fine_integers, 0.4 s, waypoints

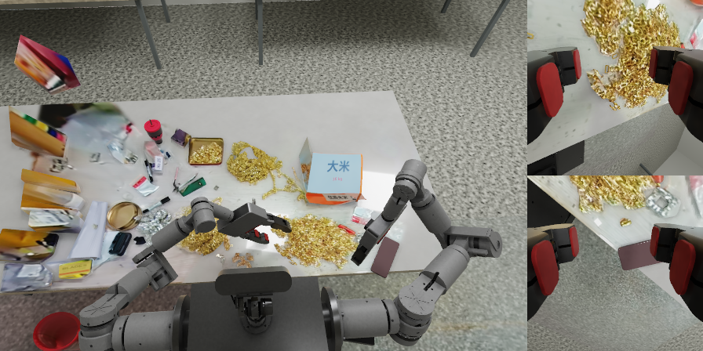R 300 -444 149, -1 -2 -100, 65 -76 1, 106. L 430 -95 57, 7 -62 -78, 7 -78 62, 106. Camera -147 -10 1380, 56 -3 -83, -6 -100 0
29989,-44382,14943,29312,10846,-264,10600,42978,-9533,5682,24695,1166,576,10600

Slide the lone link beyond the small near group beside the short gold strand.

29989,-44382,14943,29312,10846,-264,10600,42880,-9518,7276,24684,1224,447,10600
